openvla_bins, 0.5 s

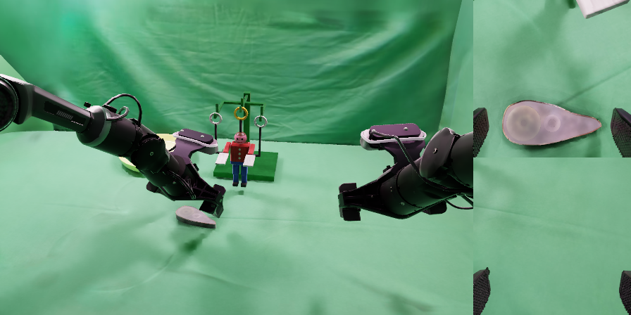R 219 75 673, -8 31 95, 99 -6 11, 99. L -79 86 833, 27 55 79, 84 26 -47, 99. Camera 511, 0 -88 -47

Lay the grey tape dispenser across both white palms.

128 128 128 128 128 128 255 128 136 131 129 130 130 255
